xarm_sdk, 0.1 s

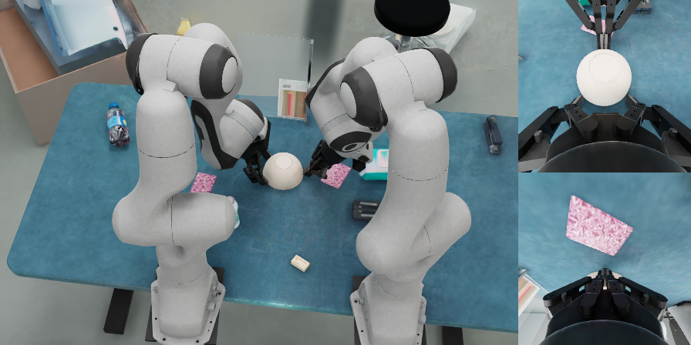R 374 -46 25, 3 50 -86, -100 3 -1, 1. L 379 75 11, -2 -47 -88, -100 5 0, 85. Camera -701 26 1492, 58 4 -81, 6 -100 0
right.set_servo_cartesian([374.4, -46.2, 24.5, -179.1, 30.3, -91.4])
right.set_gripper_position(12)
left.set_servo_cartesian([379.1, 75.4, 11.2, -179.9, -28.1, -92.7])
left.set_gripper_position(847)

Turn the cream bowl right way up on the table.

right.set_servo_cartesian([375.3, -30.2, 25.4, -179.7, 30.2, -92.4])
right.set_gripper_position(2)
left.set_servo_cartesian([379.5, 55.5, 12.5, -180.2, -27.9, -92.3])
left.set_gripper_position(850)
